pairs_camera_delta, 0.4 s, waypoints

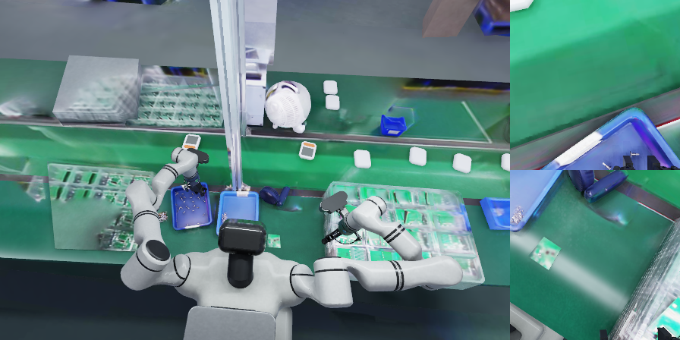R 284 246 1123, -10 42 90, 86 -41 29, 60. L -251 103 1378, 2 46 89, 93 33 -19, 21. Camera 1251, 2 -54 -84

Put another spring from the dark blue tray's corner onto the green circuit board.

R: position x=+0 y=+0 z=+0 | L: position x=+2 y=+4 z=+14 rotation rx=+0.1 ry=+0.0 rz=+0.4 grip=+1
